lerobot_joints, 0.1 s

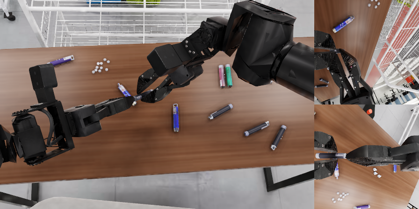R joints -70 -38 95 -82 -23 -1 58, 449 -32 126, -16 56 -81, 87 46 15, 14. L joints -22 51 -54 -113 104 19 18, 432 3 139, 48 -72 -51, -22 -65 72, 3. Camera 145 -10 901, 34 -6 -94, -6 -100 5
{"right_j1.pos": -70.4, "right_j2.pos": -37.7, "right_j3.pos": 94.5, "right_j4.pos": -81.6, "right_j5.pos": -23.2, "right_j6.pos": -0.8, "right_j7.pos": 57.8, "right_grip.pos": 14, "left_j1.pos": -22.0, "left_j2.pos": 51.2, "left_j3.pos": -54.1, "left_j4.pos": -113.4, "left_j5.pos": 104.5, "left_j6.pos": 18.5, "left_j7.pos": 17.6, "left_grip.pos": 3}

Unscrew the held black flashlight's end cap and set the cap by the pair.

{"right_j1.pos": -70.3, "right_j2.pos": -37.7, "right_j3.pos": 94.5, "right_j4.pos": -81.4, "right_j5.pos": -23.1, "right_j6.pos": -1.2, "right_j7.pos": 57.8, "right_grip.pos": 0, "left_j1.pos": -14.6, "left_j2.pos": 48.3, "left_j3.pos": -47.8, "left_j4.pos": -113.0, "left_j5.pos": 125.9, "left_j6.pos": 11.7, "left_j7.pos": 23.7, "left_grip.pos": 0}
